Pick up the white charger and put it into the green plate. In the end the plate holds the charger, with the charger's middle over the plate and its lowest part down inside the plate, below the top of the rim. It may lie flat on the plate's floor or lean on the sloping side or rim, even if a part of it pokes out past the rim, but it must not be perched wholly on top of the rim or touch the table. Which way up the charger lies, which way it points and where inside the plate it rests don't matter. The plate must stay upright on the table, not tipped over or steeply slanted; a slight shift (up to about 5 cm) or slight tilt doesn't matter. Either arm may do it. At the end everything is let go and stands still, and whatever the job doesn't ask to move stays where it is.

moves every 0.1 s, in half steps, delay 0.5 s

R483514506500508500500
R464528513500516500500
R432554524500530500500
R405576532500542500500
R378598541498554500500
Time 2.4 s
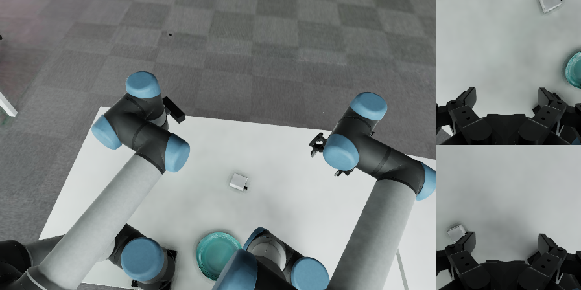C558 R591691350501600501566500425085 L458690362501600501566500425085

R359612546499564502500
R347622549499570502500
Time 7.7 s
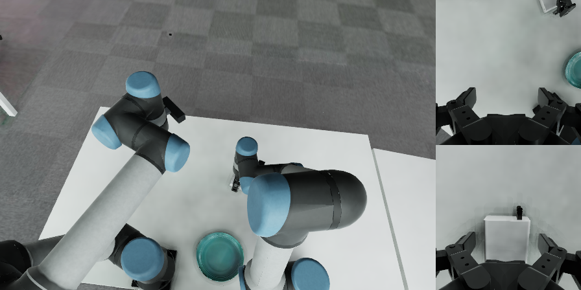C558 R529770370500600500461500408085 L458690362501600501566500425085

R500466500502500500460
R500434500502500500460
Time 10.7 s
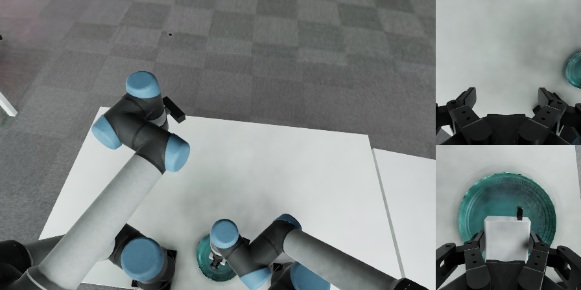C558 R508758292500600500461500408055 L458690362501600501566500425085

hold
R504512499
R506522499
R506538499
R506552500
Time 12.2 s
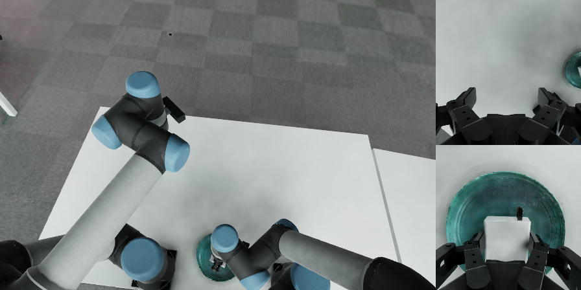C558 R509767292500600500461500408055 L458690362501600501566500425085

R500500502500500500525
R500498502500500500525
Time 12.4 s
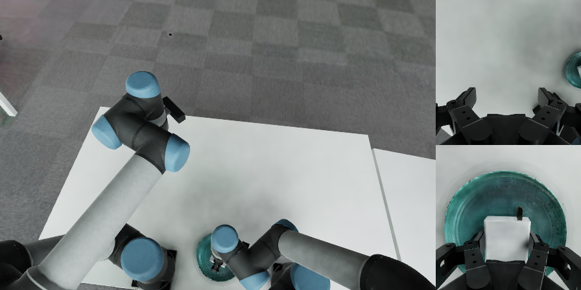C558 R509768292500600500461500408055 L458690362501600501566500425085

R500498500500500500525
R500488500500500500524
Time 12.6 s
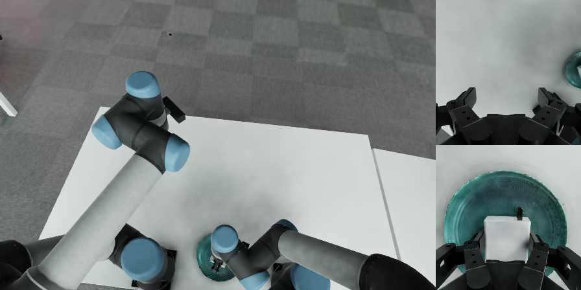C558 R509768292500600500461500408055 L458690362501600501566500425085

R500476500500500500510
R500450500
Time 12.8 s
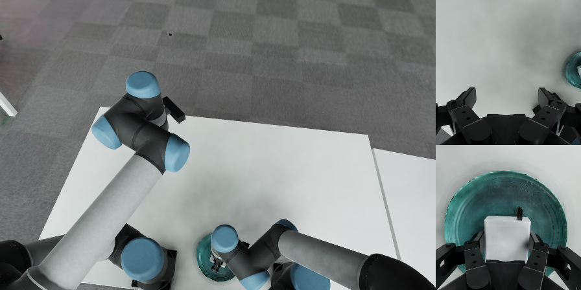C558 R509768292500600500461500408055 L458690362501600501566500425085

R498426500
R498404500
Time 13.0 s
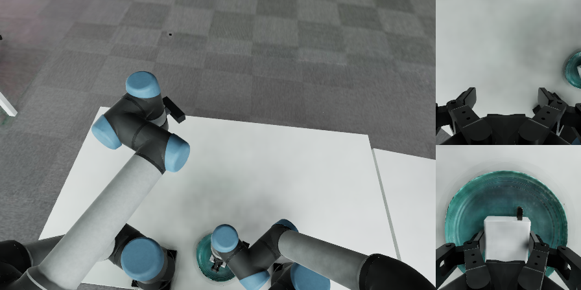C558 R509768292500600500461500408063 L458690362501600501566500425085

R498388500
R500386500
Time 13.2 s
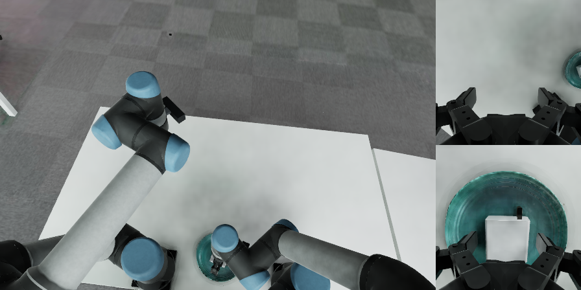C558 R509768292500600500461500408080 L458690362501600501566500425085

R500390500
R500410500
